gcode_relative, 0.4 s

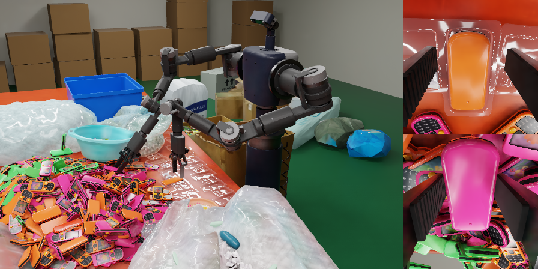R 714 -111 62, 65 6 -76, -12 99 -3, 44. L 451 3 44, 0 1 -100, -19 98 1, 60. Camera 946 1676 875, -32 -88 -34, -94 34 0

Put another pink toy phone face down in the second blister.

T1 G91 G1 X-7.9 Y-1.1 Z20.1 A0.0 B0.0 C0.0 S35.1
T2 G91 G1 X0.8 Y1.5 Z20.9 A0.0 B0.0 C0.0 S61.2
